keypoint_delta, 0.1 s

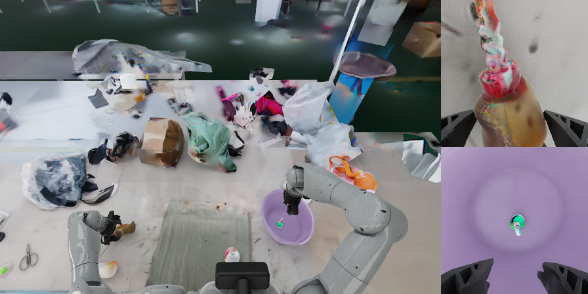R 303 977 502, 0 100 0, 2 0 -100, 44. L -501 1117 451, 17 96 23, -8 -22 97, 56. Camera 1174, 0 74 67, 100 0 0

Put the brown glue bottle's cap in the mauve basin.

R500500500500500504500500495 L503496504500510461493492541
